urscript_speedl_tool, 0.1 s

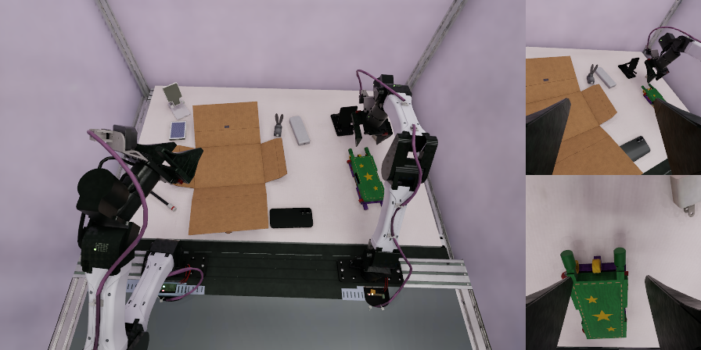R 390 850 630, 0 98 19, 100 -2 9, 75. L -177 522 367, 45 -7 89, 82 -37 -44, 87. Camera 930, 0 87 49, 100 0 0

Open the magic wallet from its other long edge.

speedl(in_tool([-0.007, 0.022, 0.004, 0.00, -0.09, 0.00]), a=5) # right
rq_move(34) # right
speedl(in_tool([0.000, 0.000, 0.000, 0.00, 0.00, 0.00]), a=5) # left
rq_move(0) # left
